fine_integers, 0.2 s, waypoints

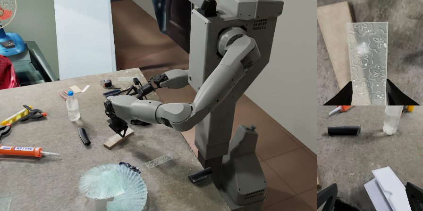R 437 -247 125, 91 1 -41, 1 -100 2, 89. L 558 -11 74, -16 -6 -98, -34 94 0, 43. Camera 874 1507 1312, -27 -78 -56, -94 33 0
43708,-24738,12493,26345,324,16985,8906,55823,-1088,7389,5187,-29232,434,4267

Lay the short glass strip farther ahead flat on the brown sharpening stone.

43806,-24639,12691,26343,326,16984,8892,56043,-2667,7380,6214,-29032,601,3130
